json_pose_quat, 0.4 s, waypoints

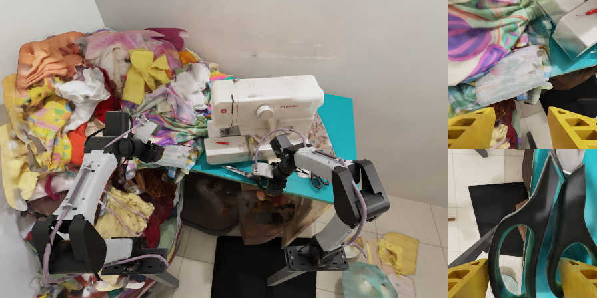R 270 -176 28, 2 25 -97, 99 -16 -2, 56. L 332 250 194, 52 -36 -78, -50 -86 6, 45. Camera -140 27 888, 56 -2 -83, -2 -100 2
{"right": {"position": [0.270, -0.176, 0.028], "rotation": [0.089, -0.757, -0.642, -0.087], "gripper": 0.056}, "left": {"position": [0.332, 0.250, 0.194], "rotation": [0.115, 0.912, -0.236, 0.314], "gripper": 0.045}}

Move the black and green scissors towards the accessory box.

{"right": {"position": [0.272, -0.174, 0.017], "rotation": [0.078, -0.762, -0.638, -0.081], "gripper": 0.016}, "left": {"position": [0.346, 0.206, 0.156], "rotation": [0.172, 0.865, -0.336, 0.331], "gripper": 0.024}}
